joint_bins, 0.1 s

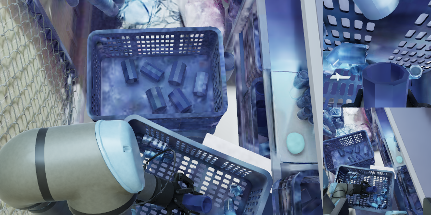R joints -4 -74 -33 -162 64 86, 262 -102 827, 46 -2 -89, -1 -100 2, 88. L joints -68 -136 -145 -19 39 -58, 339 -49 -7, 0 -82 -57, 100 4 -7, 51. Camera 278 42 1205, 25 7 -97, 26 -97 0

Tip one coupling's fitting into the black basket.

128 128 128 128 128 128 255 120 145 127 127 133 112 30
